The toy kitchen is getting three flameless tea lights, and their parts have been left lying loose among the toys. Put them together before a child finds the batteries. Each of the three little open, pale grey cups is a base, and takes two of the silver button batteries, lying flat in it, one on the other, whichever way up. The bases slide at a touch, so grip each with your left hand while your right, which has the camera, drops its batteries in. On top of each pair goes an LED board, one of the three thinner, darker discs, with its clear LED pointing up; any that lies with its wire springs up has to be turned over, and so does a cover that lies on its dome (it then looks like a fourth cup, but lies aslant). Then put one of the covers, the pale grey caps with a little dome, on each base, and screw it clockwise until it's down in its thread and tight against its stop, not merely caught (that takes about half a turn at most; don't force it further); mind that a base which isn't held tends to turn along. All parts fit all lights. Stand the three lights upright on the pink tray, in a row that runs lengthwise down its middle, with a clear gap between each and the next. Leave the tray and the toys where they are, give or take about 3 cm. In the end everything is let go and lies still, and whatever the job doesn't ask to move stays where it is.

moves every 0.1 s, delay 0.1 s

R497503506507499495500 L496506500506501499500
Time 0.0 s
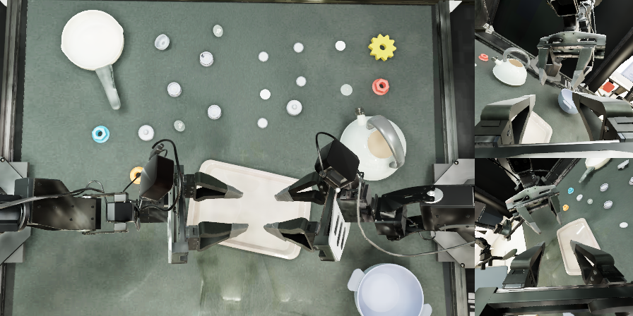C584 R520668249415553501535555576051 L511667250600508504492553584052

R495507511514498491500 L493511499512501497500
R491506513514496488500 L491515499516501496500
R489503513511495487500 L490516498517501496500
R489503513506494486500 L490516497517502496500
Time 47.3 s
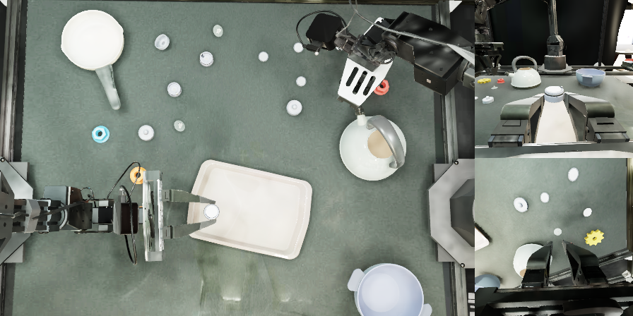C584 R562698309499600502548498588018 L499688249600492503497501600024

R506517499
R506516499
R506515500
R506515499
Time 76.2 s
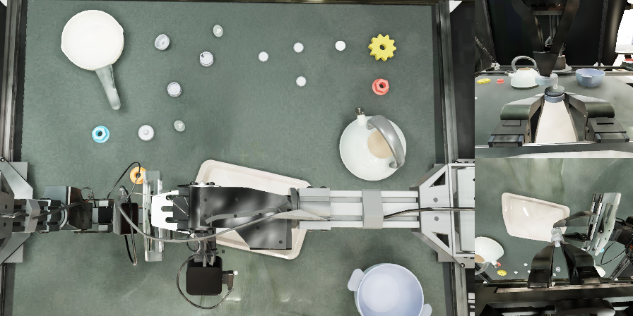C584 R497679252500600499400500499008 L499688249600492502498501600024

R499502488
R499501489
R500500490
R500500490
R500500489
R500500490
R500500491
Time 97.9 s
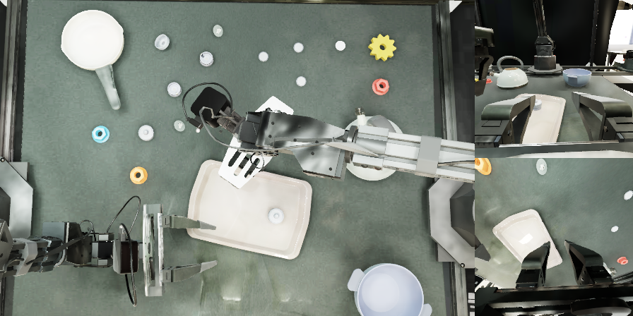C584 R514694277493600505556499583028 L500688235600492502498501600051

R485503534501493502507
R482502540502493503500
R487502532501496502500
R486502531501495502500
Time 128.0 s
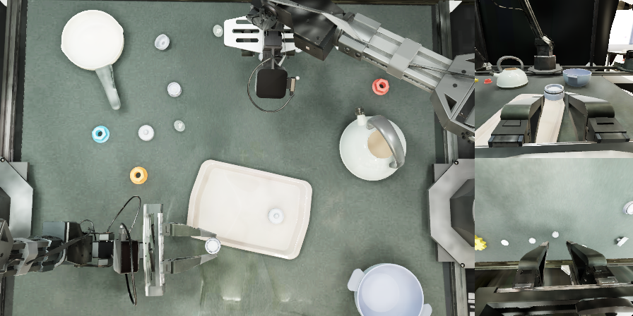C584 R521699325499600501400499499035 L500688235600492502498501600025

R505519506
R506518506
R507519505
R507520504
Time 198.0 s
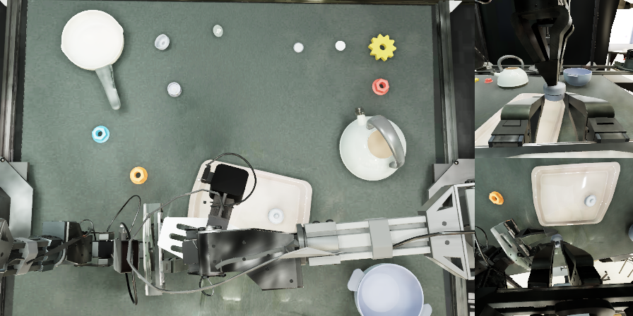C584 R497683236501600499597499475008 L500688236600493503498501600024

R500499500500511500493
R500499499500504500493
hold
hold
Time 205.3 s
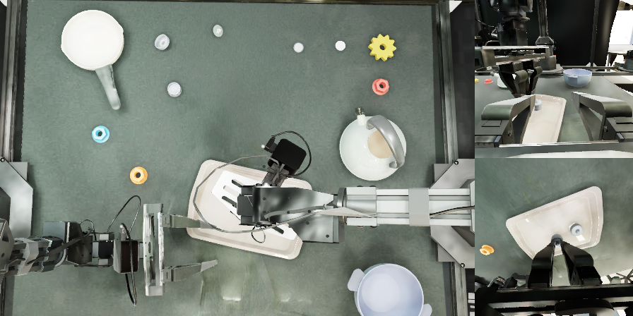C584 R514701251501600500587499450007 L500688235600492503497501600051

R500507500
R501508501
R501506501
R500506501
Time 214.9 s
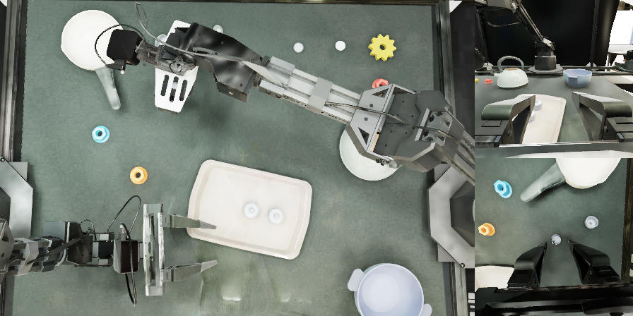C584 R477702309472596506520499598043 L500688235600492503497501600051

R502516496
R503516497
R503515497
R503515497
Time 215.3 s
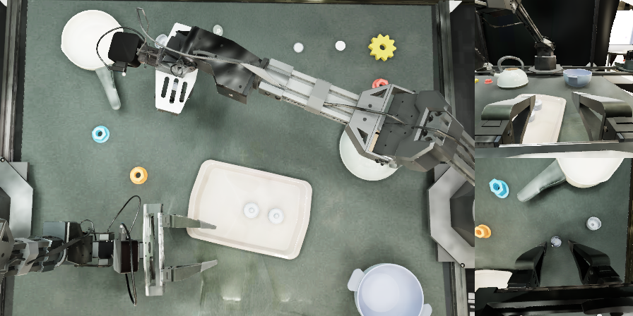C584 R476705309471596507520499598043 L500688235600492503497501600051

R503515497
R504515496
R503512496
R503509497
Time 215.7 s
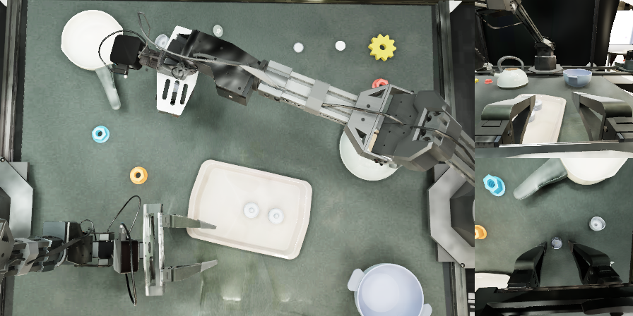C584 R477708309471596507520499598043 L500688235600492503497501600051

R503507496
R503506496
R503506497
R503506497
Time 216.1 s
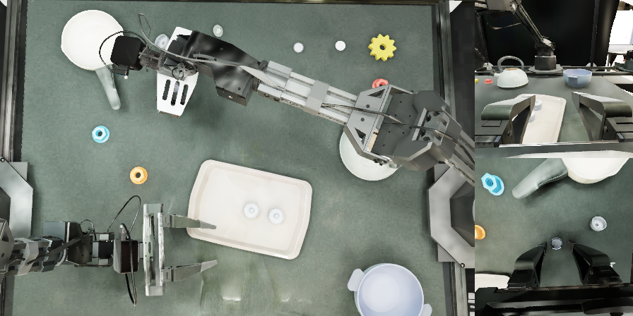C584 R477709309472596507520499598043 L500688235600492503497501600051

R502504497
R502503498
R500502498
hold
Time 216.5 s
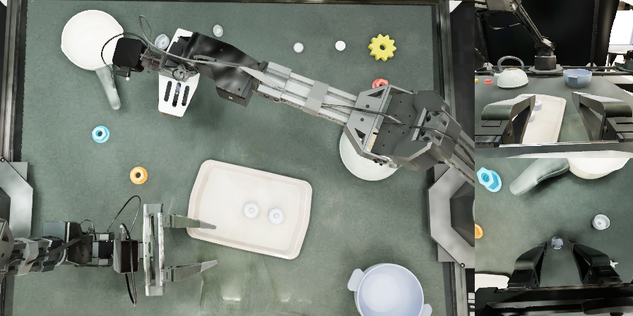C584 R477710309473596506520500598043 L500688235600492503497501600051

hold
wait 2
R499499500501500501460
R499499500501500501460
R500499500500500500470
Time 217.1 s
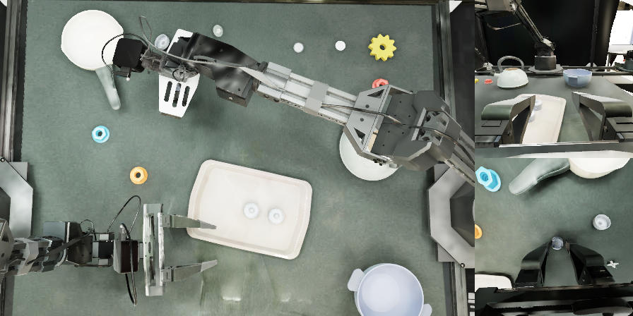C584 R477710309473596506520499598028 L500688235600492503497501600051

R500498499500500500475
R500498499500500500475
R500498499500500500475
R503479499
R504459498
R505442495501498501490
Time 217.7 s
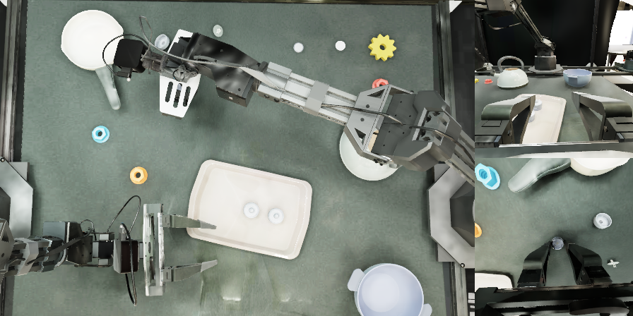C584 R479709308475597505520500598025 L500688235600492503497501600051

R503431491501496503490
R503444483501489503490
R503460476501482503490
R504473470501478503490
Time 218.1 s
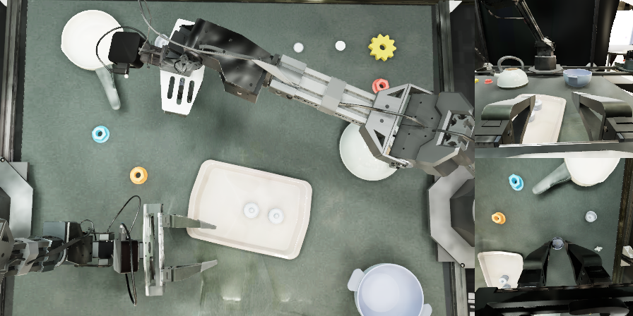C584 R481692305474596503511499599025 L500688235600492503497501600051

R506481466500477502490
R506483464499477502490
R507484464499478501490
R507485465499478501490
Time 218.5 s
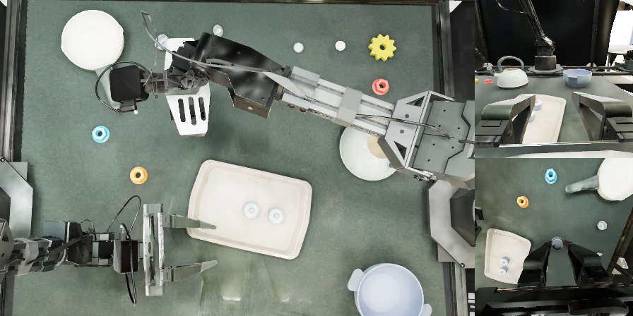C584 R483687293473596496482499598025 L500688235600492503497501600051

R508485465500477501490
R509485464500477501490
R509485464499478501490
R509486464499478501490
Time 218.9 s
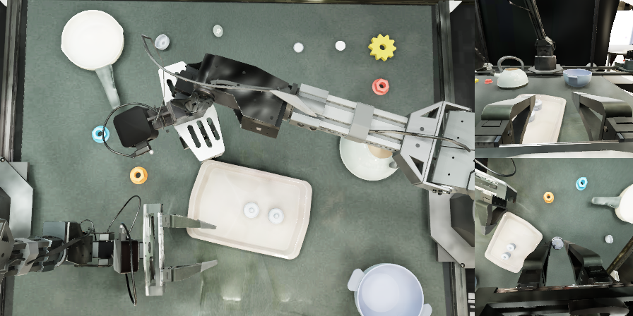C584 R486684282476596488455499589025 L500688235600492503497501600051

R508486465499478501490
R508486465499477501490
R509488464499477500490
R510487464499477500490
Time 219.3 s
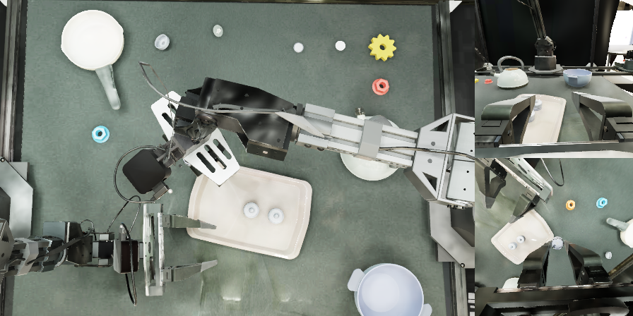C584 R489680270480596482432499573025 L500688235600492503497501600051

R509488464499477500490
R509488464499477500490
R509487465499478501490
R509486464499478501490
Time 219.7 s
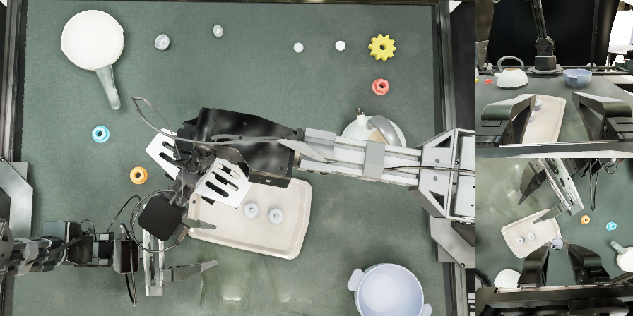C584 R492678260486596477415500553025 L500688235600492503497501600051

R508485465499477501490
R508487465499477500490
R507486464499477501490
R506491468499477501490
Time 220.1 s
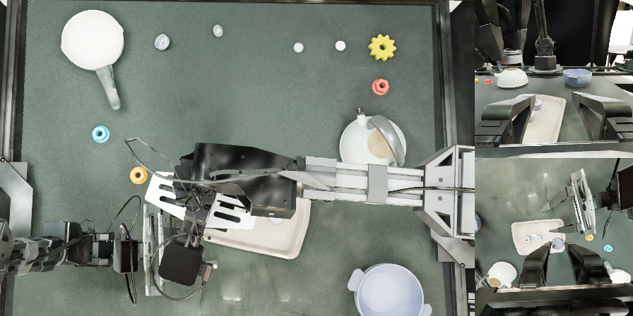C584 R495674248493596474404501527025 L500688235600492503497501600051

R506495471499477501490
R504509478499485500490
R502520486499493499490
R501527491
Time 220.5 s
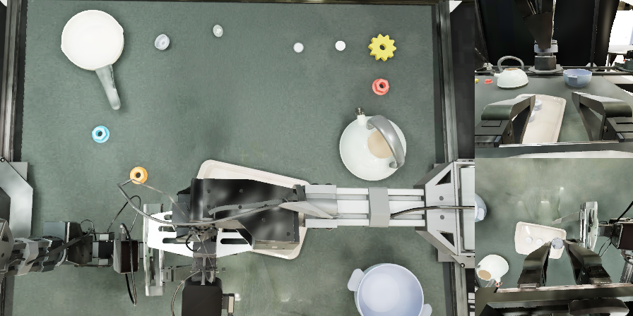C584 R497672237499596473400499501025 L500688235600492503497501600051

R501521495
R501519497
R501519497
R501519497
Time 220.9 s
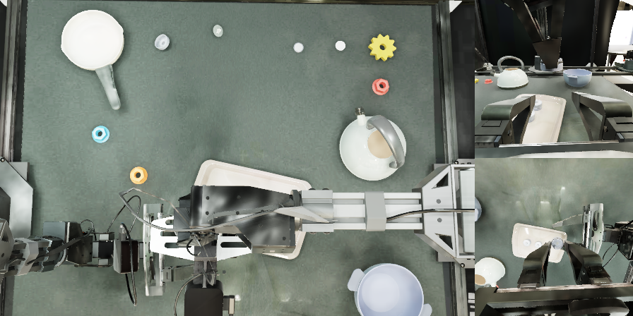C584 R497677236499596473400499500025 L500688235600492503497501600051

R502519497
R501517497
R501517497
R501517498
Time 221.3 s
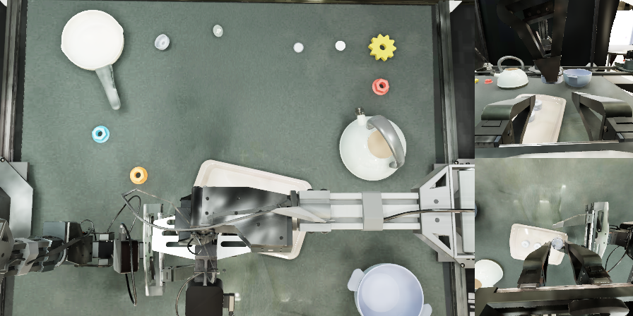C584 R497681236499596473400499500025 L500688235600492503497501600051

R501516497
R502513498
R502510498
R501508498
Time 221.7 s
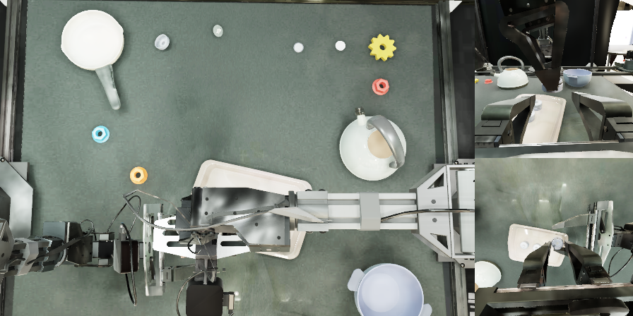C584 R497683236499596473400499500025 L500688235600492503497501600051

R501508498
R501508498
R501508497
R501505499
R501503500
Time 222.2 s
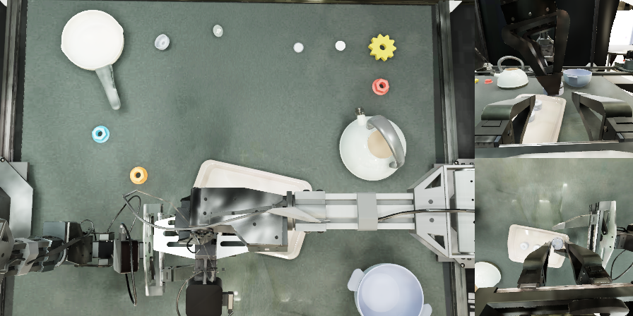C584 R497685236500596472400500499025 L500688235600492503497501600051

hold
hold
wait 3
R501502500
R502504499
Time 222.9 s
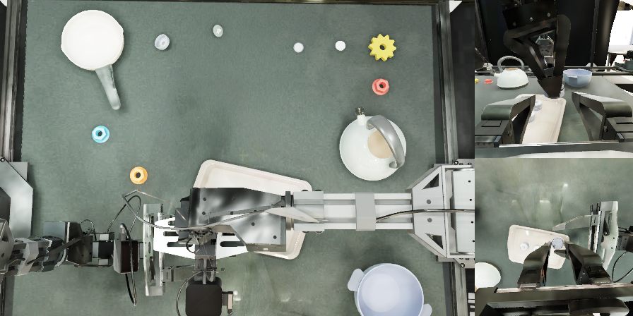C584 R498685236501596472400500499025 L500688235600492503497501600051

R501503500
hold
hold
R499498500
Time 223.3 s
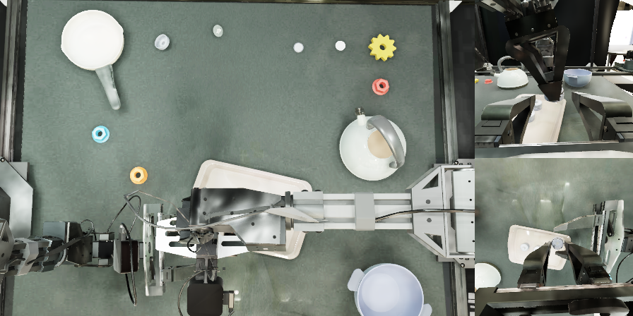C584 R498687236501596472400501499025 L500688235600492503497501600051

R499497500
hold
hold
R499498498
R500498500
R500498499
hold
R500498500
R500498500
hold
R500498500
R499496501
R499497501
R499498501
R499498501
R499498501
R499498500
R499498501
R499498501
R498498501
R498498501
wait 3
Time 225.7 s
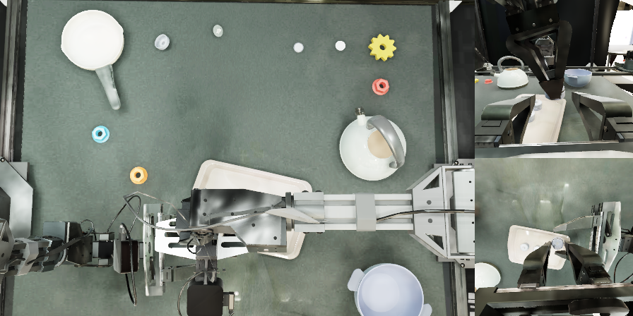C584 R498686235501596472400501499025 L500688235600492503497501600051

L500500500500500500465
L500501500500500500465
L500500500500500500477
L500500501500500500492
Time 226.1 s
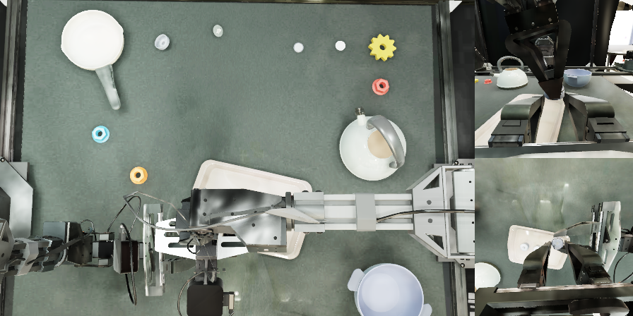C584 R498686235501596472400500499025 L500688235600492502498501600024

L499501501500500500492
L500500500500500500492
R501501499500500500518
R500501499500500500518
R500501501500500500516
R501501500
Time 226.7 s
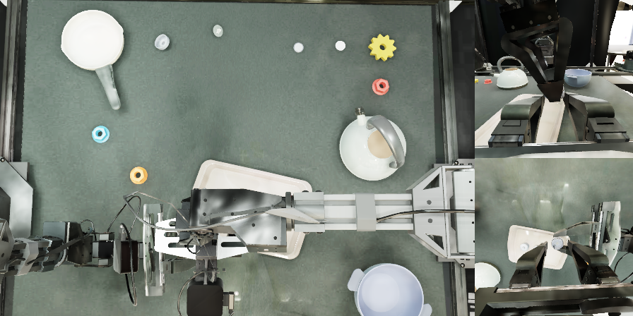C584 R498686235501596472400500499041 L500688235600492502498501600024

hold
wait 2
R501486501
R501470500
R500466500
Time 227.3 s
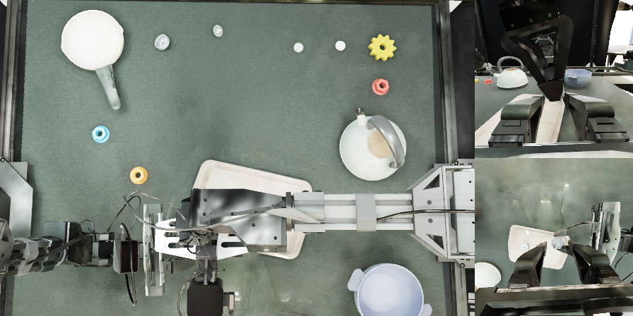C584 R498684235501596472400501499042 L500688235600492502498501600024

R502464509
R506466518501500501500
R506470519
R509486529503501501500
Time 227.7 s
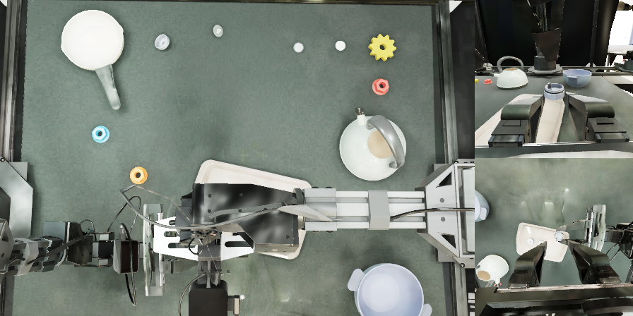C584 R500673237502596472400501498042 L500688235600492502498501600024

R511500536504501501500
R515510541504501500500
R511510530
R512511530502501500500
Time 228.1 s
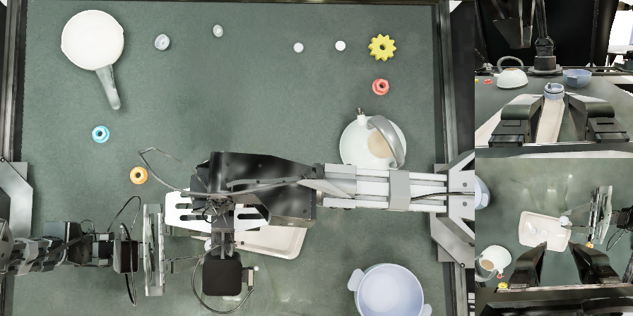C584 R504672248500597475400500499042 L500688235600492502498501600024

R514512532503500500500
R517514538504500499500
R512511530503501499500
R512511530503501499500
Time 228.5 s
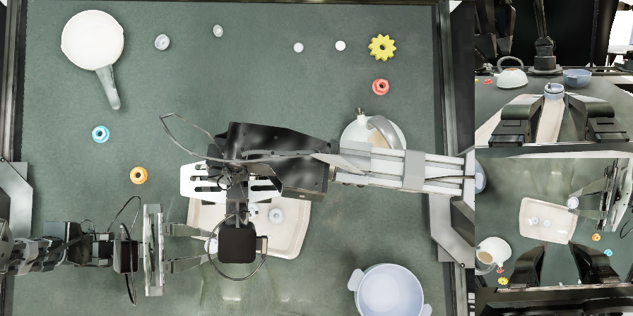C584 R508675258500598478400500498042 L500688235600492502498501600024

R514514531503500499500
R517515538503500499500
R513512530
R514512530503501499500
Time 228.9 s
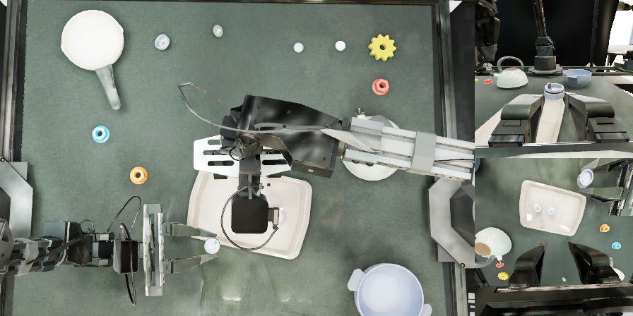C584 R512678268500598481400500498042 L500688235600492502498501600024

R515514532503500499500
R517515537503500499500
R513512530
R514513529503501498496
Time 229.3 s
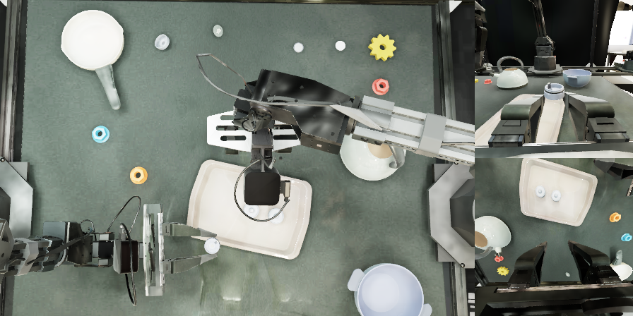C584 R516682278500599484400499498042 L500688235600492502498501600024

R515514531503500499500
R518516537503500499500
R515512529
R516513529503501498500
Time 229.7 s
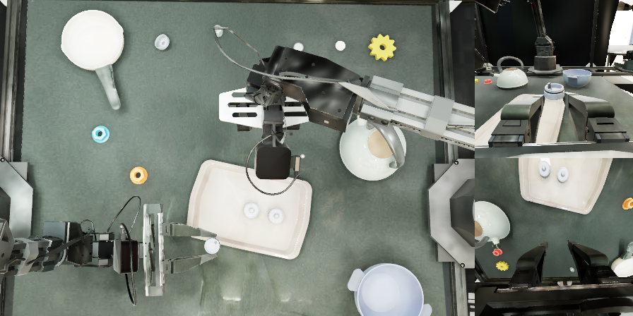C584 R520685288499599487400499499039 L500688235600492502498501600024

R516514531503500498500
R518516536503500498500
R515514529
R515515529502500498500
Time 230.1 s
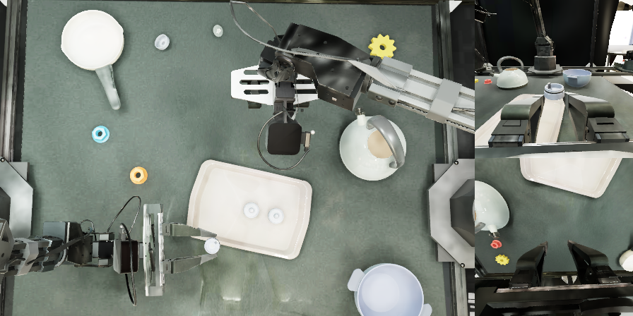C584 R525688298499600491400499499039 L500688235600492502498501600024

R517518531502499498500
R519522536503500497500
R517520528501501497500
R517520527501501497500
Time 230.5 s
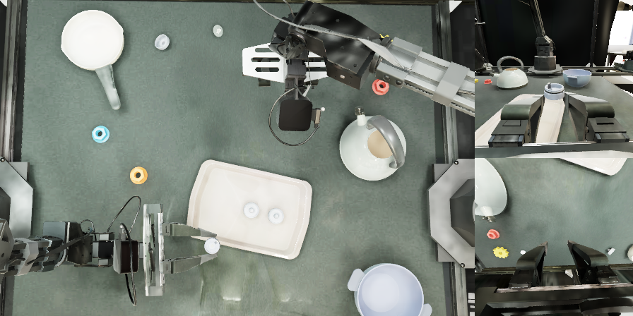C584 R528690307498600494400498498039 L500688235600492502498501600024

R517522530501500497500
R520524536502500497500
R518520528501500497500
R516519526501500497500
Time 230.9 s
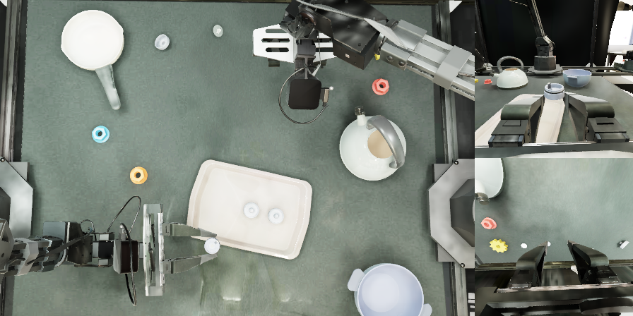C584 R533694319498600497400498499039 L500688235600492502498501600024

R515520524501500497500
R515520526502500497500
R514518525502500498500
R510515518
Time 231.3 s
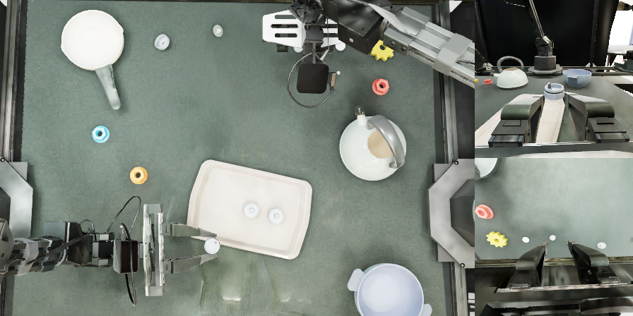C584 R537697327499600500400499499039 L500688235600492502498501600024

R506517511
R505518506
R504519505
R505519504
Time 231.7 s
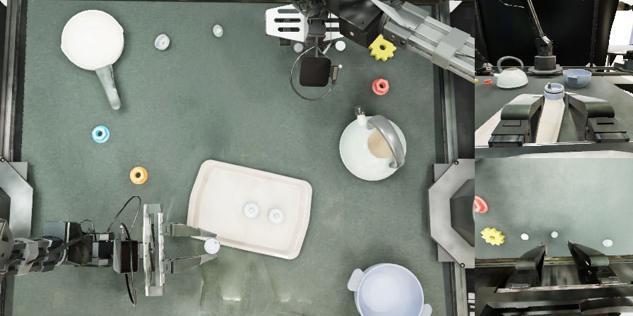C584 R538700330498600501400498499039 L500688235600492502498501600024

R507520503499500497500
R507519503499500497500
R507520502499500497500
R507519501498500497500
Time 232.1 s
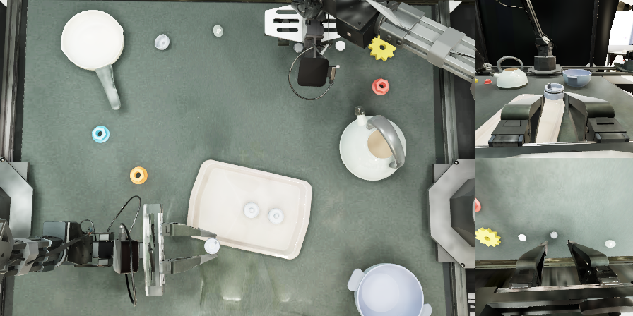C584 R538703331498600502400498499039 L500688235600492502498501600024

R507515501498500497500
R507512501498500497500
R506511500499500497500
R506511500499500497500
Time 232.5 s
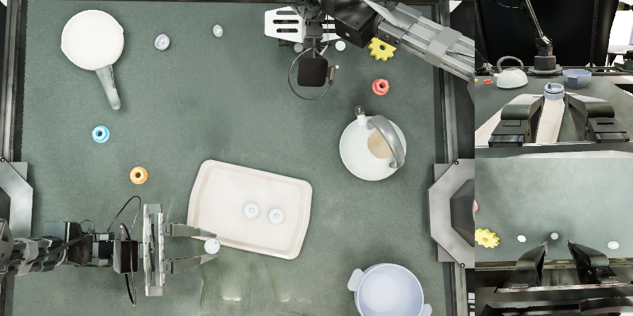C584 R538704331498600502400498499039 L500688235600492502498501600024

R506510501
R505508500
R504505500
R502503499
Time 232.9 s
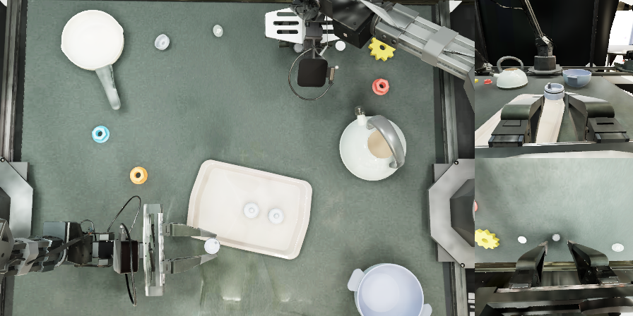C584 R539707332500600501400500499039 L500688235600492502498501600024

hold
hold
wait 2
R500505501
R499511501
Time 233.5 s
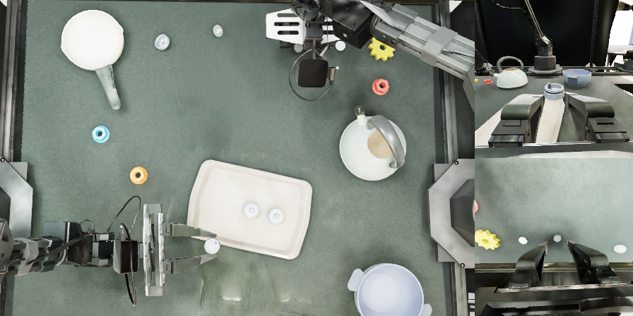C584 R540707331501600501400501499039 L500688235600492502498501600024

R499513500
R499513500
R500508500
R500504501
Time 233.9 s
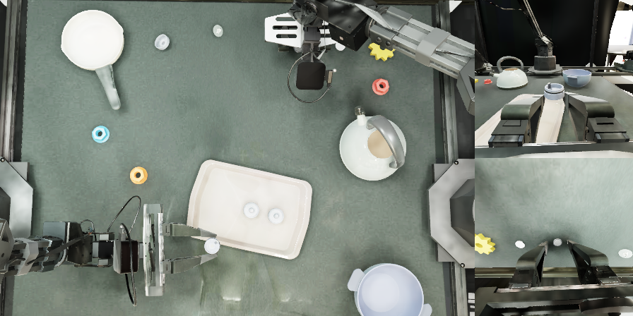C584 R540711331501600501400501499039 L500688235600492502498501600024

R500502500500500500461
R501503500500500500461
R501502500500500500474
R501502499499500500483
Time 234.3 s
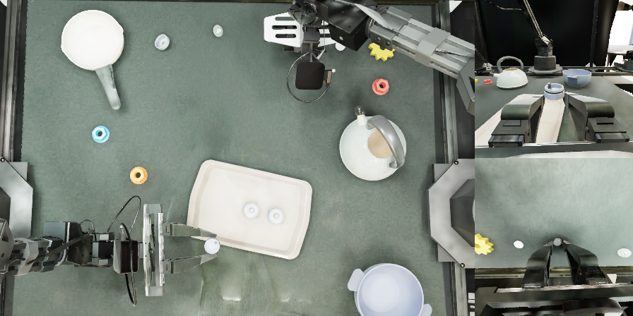C584 R539711332500600501400500499018 L500688235600492502498501600024

R502502500499500500483
R502502500500500499483
R501484498
R500466496
R493461484
R482460476
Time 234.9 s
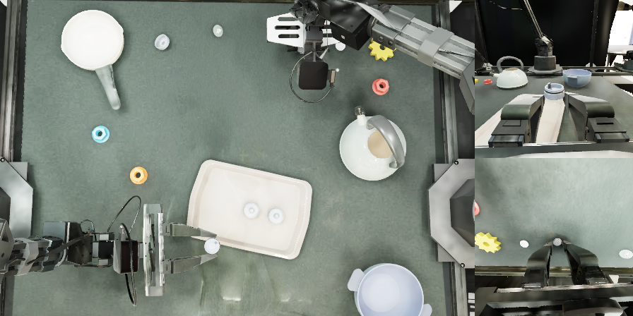C584 R541708330503600499400503499018 L500688235600492502498501600024

R477465468502499503490
R476471462501498502490
R478477460
R479479460
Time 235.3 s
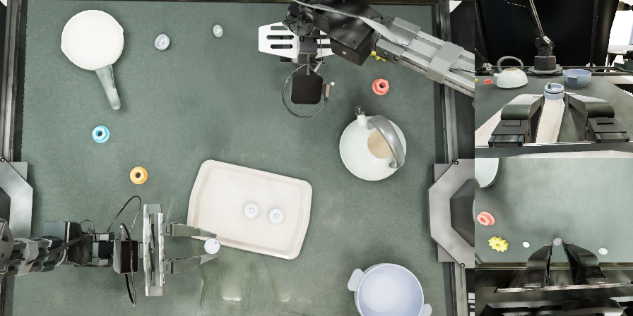C584 R536699321502600500400502500018 L500688235600492502498501600024

R484484471
R484483471
R484483468
R481480461
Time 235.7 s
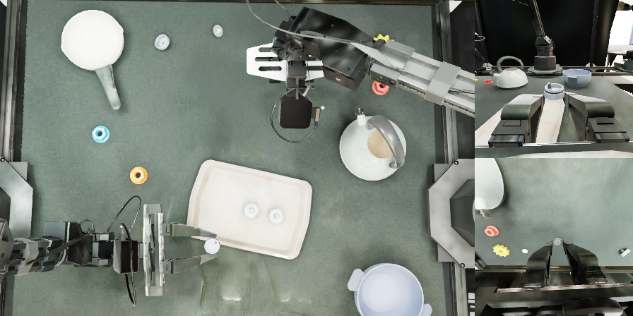C584 R531695311503600500400503500018 L500688235600492502498501600024

R485484469
R484484469
R484483467
R481481462
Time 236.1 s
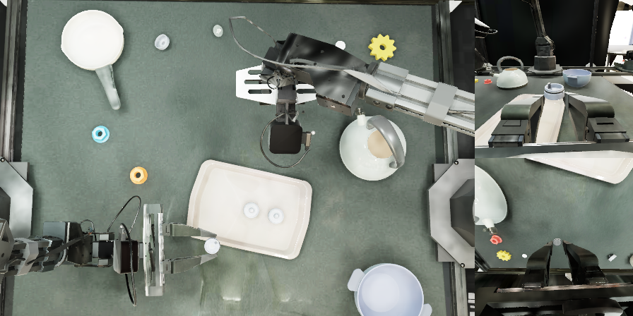C584 R527692300503600500400503500018 L500688235600492502498501600024

R482482470501498503490
R481480471501499504490
R480479469501500504490
R478476463501500504490
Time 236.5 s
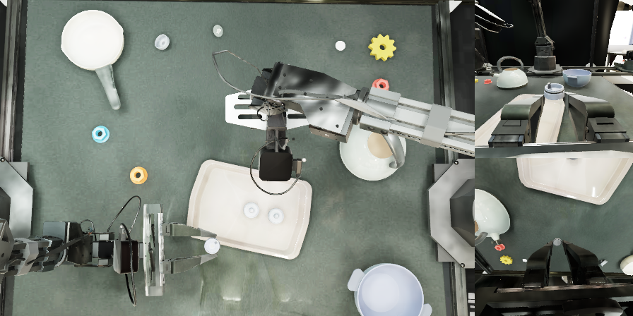C584 R523690290504600500400504500018 L500688235600492502498501600024

R481480470501498503490
R481480469501498503490
R481479468500500503490
R478479462500500503490
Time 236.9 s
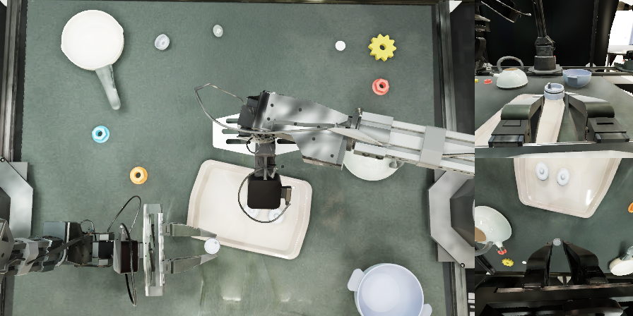C584 R518685280503600501400503500018 L500688235600492502498501600024

R482485469500498503490
R483487469
R481485466
R479483461
